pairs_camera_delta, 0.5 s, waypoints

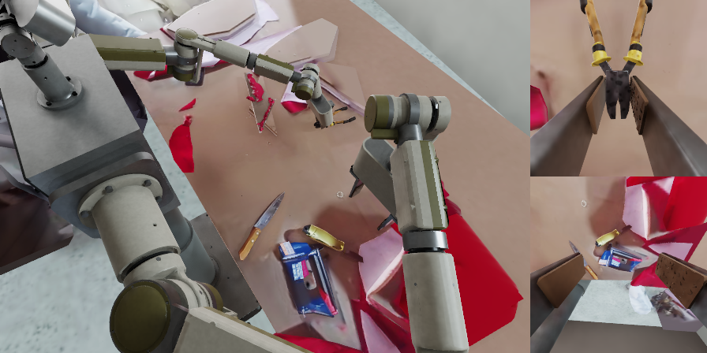R 228 69 684, -1 51 86, 54 73 -43, 84. L 218 -209 1204, 28 37 89, 41 79 -45, 25. Camera 983, 0 -50 -86

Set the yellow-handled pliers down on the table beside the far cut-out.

R: rotation rx=+0.0 ry=+0.0 rz=+0.1 | L: position x=-1 y=+13 z=+22 rotation rx=+0.0 ry=-0.1 rz=-0.2 grip=-25
